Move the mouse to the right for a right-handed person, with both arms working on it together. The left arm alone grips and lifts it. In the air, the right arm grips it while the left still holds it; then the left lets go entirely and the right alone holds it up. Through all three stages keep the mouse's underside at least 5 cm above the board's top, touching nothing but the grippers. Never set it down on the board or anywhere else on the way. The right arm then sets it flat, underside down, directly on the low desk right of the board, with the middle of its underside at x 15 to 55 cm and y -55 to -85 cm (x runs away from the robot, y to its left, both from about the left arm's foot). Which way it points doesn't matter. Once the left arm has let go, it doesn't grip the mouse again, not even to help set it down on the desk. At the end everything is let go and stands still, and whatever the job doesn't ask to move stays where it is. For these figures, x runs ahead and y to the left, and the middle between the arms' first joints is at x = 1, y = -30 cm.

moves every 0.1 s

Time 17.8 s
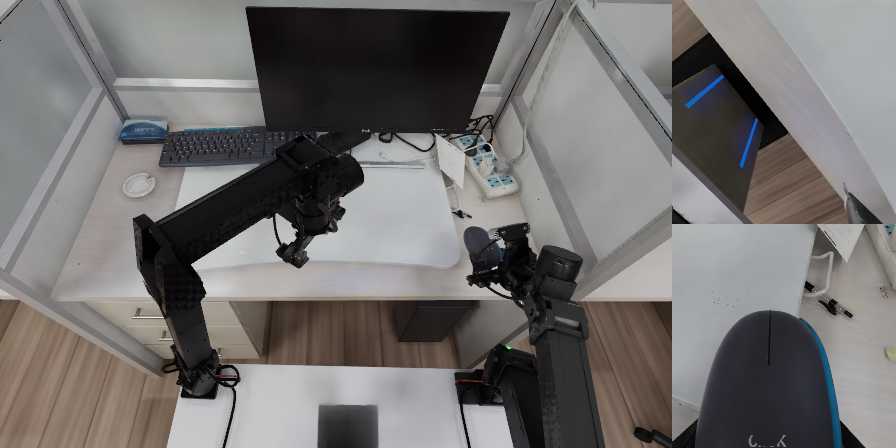C557 R587676350482554582598502521060 L493665342498600500553501585087

R570502527501529499490
R560519525501525499490
R552534523501522499490
R533547515501513500490
R518548511503507499490
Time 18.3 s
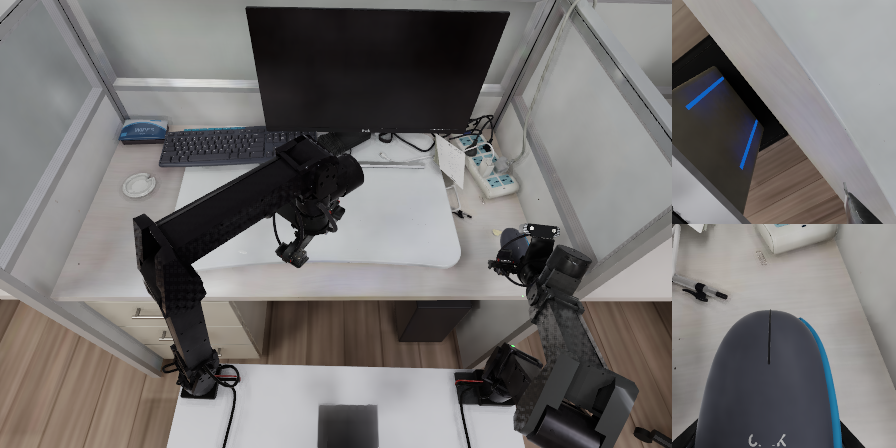C557 R610693358509557582599502488060 L493665342497600501553501585087

R506542508504502499490
R504536507504502498490
R503524507504501498490
R502517506504501498490
R502509505503500499490
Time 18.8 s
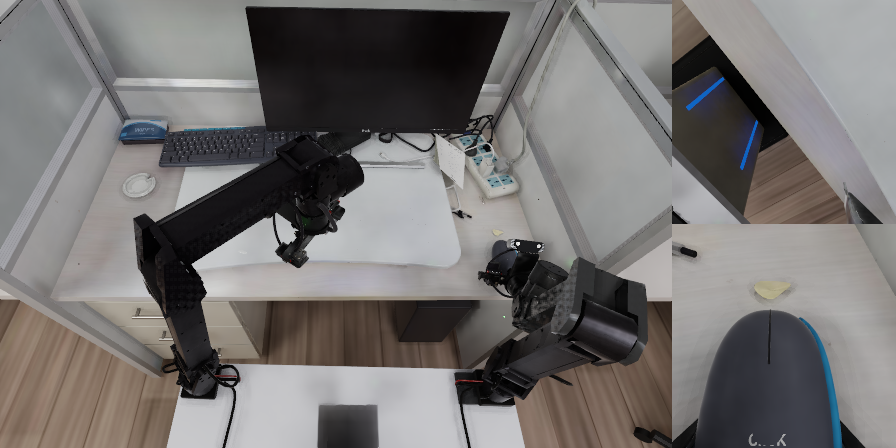C557 R612708360511555583599501486060 L493665342497600501553501585087

R501507502
R500503501
hold
hold
R498501498
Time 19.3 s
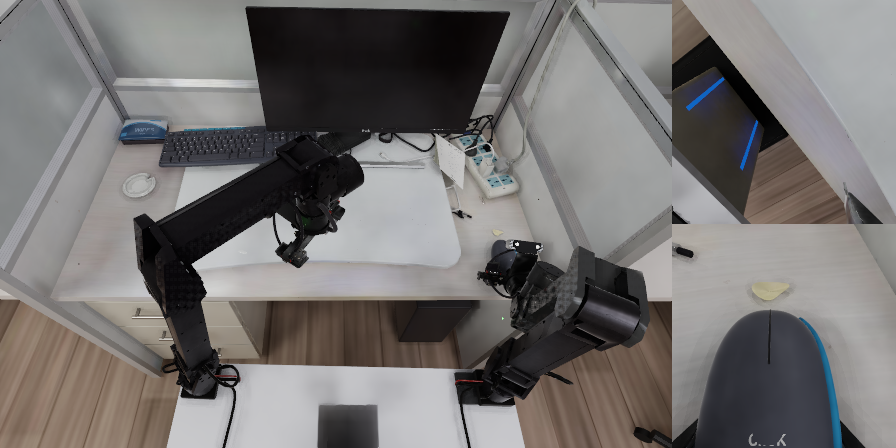C557 R612709360511554583599500487060 L493665342497600501553501585087

R498501498
R498501499
hold
hold
R500504500
